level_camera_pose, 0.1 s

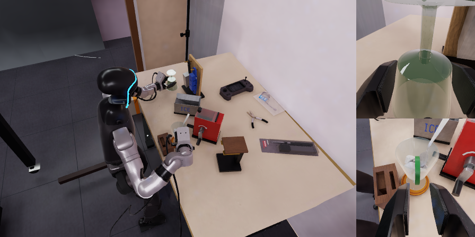R 12 811 550, -10 51 85, 99 1 11, 24. L -40 910 1071, 79 9 60, 61 0 -80, 59. Camera 965, 0 77 64, 100 0 0
R503703387490551585599501511024 L490727518579509560561500420059

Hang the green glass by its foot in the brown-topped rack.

R503702388490551586599501511024 L490727518579509560561500421019
